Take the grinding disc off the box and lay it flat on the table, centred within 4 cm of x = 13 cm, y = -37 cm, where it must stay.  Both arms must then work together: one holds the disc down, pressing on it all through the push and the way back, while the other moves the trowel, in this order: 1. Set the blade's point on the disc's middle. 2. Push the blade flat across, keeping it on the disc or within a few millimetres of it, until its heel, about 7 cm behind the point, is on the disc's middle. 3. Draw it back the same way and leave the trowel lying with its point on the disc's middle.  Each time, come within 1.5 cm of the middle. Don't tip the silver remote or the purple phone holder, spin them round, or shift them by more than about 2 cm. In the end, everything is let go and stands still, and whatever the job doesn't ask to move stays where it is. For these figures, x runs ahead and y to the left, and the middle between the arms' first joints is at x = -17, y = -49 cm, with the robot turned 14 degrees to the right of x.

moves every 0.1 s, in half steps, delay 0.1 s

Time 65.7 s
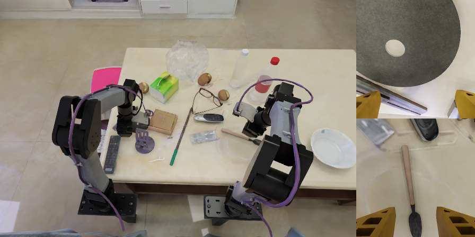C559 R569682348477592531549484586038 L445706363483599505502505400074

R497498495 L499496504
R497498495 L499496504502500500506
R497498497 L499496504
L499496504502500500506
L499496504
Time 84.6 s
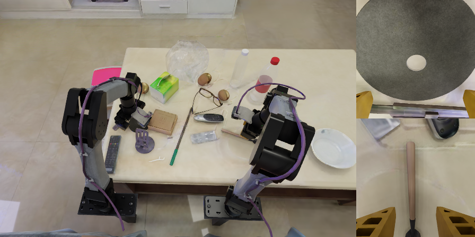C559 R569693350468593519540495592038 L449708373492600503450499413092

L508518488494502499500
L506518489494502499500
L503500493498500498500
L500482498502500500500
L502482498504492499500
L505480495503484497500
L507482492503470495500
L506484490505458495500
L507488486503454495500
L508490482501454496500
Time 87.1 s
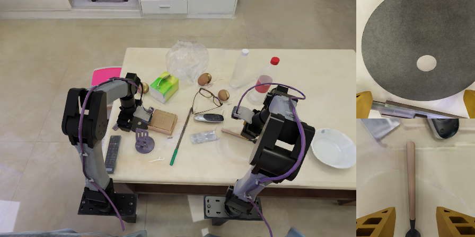C559 R569693350468593519540495592038 L449708372492600502476500403092

L513492485
L513492485
L511492485
L512492487
L512492487
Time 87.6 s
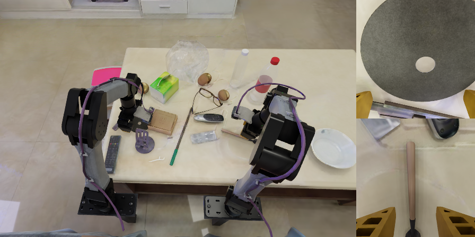C559 R569693350468593519540495592038 L449708372491600502478500403092

L512492487
L512492487
L510492488
L510492488
L512492487
L512492487
L512492487
L512492487
L512492487
L512492487
L513494483
L516496478
L521496475498502498500
L524496478
L522496481
L520496481
L517496482
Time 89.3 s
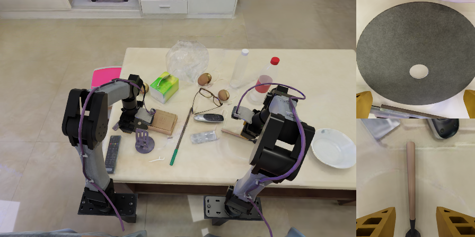C559 R569693350468593519540495592038 L451708370490599502478500402092

L515496484497504495500
L515496484497504495500
L515496484497504495500
L515496484497504495500
L515496484497504495500
L515496484497504495500
L513496485
L513496485
L510496488
L508496490
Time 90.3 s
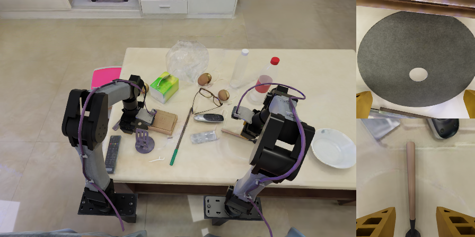C559 R569693350468593519540495592038 L451708369491600502478500403092

L508496490
L508496490
L508496490
L508496490
L505496493
L503496495
L501496496
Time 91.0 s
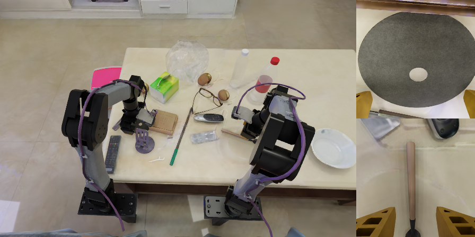C559 R569693350468593519540495592038 L452708368492600502477500403092

L501496496
L501498496
L499496496
L499496496
L499496496
L499496496
L499496496
L499496496
L499496496
L500498498
hold
L496498499
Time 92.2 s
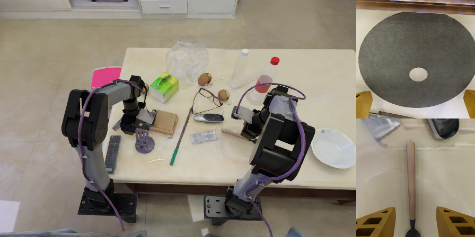C559 R569693350468593519540495592038 L453708368493600501477499403093

L496498501
L496498501
L496500499
L495504495498500502500
L495504497
L493504497
L493504497499500504495
L494504499499500504495
L494504499499500504495
